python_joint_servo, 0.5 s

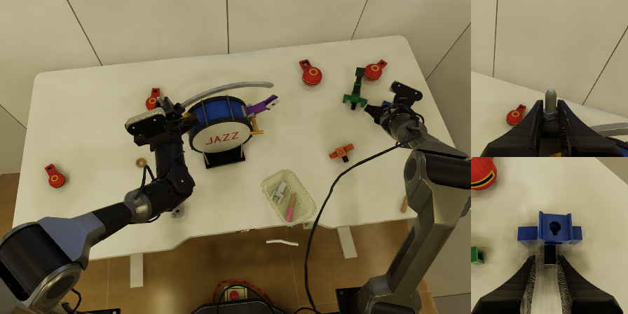R joints -16 124 -75 -57 13 68, 489 -486 21, 54 -34 -77, -55 -83 -1, 23. L joints -47 103 -59 -70 -57 29, 436 115 227, 98 12 -15, 16 -95 28, 14. Camera -7 -15 868, 43 -3 -90, -7 -100 -1
right.servo_j([-0.274, 2.167, -1.306, -0.991, 0.229, 1.184])
right.gripper.move(0.023)
left.servo_j([-0.812, 1.791, -1.029, -1.217, -1.001, 0.507])
left.gripper.move(0.014)

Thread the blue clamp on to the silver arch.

right.servo_j([-0.285, 2.202, -1.336, -1.006, 0.220, 1.191])
right.gripper.move(0.018)
left.gripper.move(0.000)
